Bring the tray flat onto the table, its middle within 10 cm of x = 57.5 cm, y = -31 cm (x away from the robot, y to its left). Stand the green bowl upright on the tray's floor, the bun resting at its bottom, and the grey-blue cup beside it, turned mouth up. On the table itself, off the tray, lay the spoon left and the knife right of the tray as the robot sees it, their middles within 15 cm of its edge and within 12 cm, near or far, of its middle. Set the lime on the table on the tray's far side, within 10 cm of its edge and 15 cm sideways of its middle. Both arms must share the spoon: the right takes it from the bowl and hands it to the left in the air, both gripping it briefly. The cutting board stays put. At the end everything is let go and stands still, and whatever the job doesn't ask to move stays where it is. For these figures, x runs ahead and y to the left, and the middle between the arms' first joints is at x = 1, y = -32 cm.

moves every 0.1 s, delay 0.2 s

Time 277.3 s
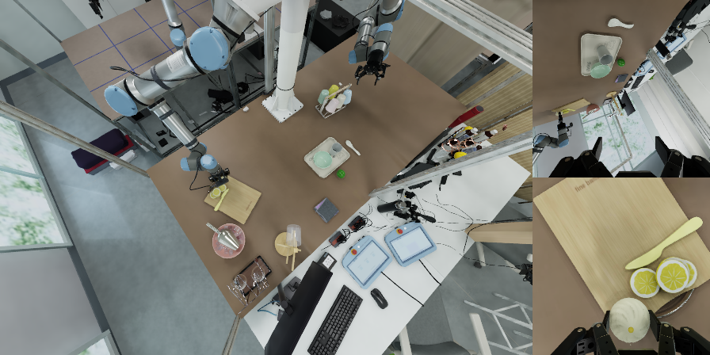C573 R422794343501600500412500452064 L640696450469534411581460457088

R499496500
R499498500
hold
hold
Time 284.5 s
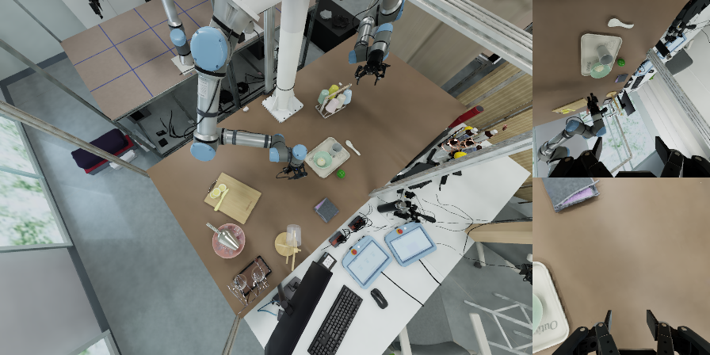C573 R539782350500600500404500471059 L639696450469534411581460457088

R393499453500518500500
R393499453500518500500
R393499453500518500500
R393499453500519499500
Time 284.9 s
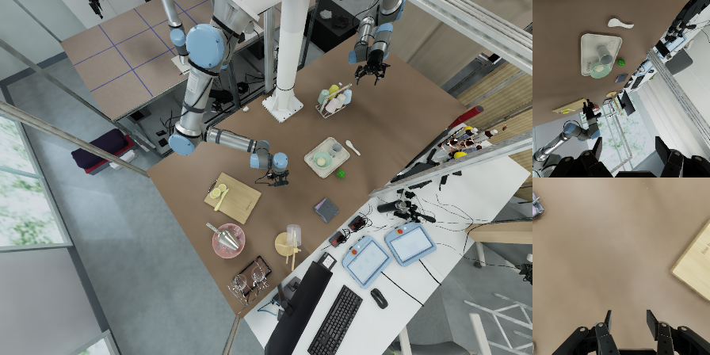C573 R514782338500600500401500486059 L639696450469534411581460457088

R392500453500519500500
R392500453500519500500
R392500453500519500500
R392500453500518500500
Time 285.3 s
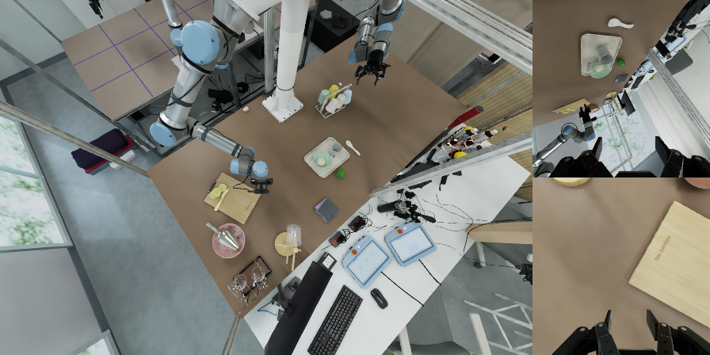C573 R489782327500600500400500501059 L639696450469534411581460457088

R392500453500518500500
R392501453500518500500
R392501454500518500500
R392501454500519500500
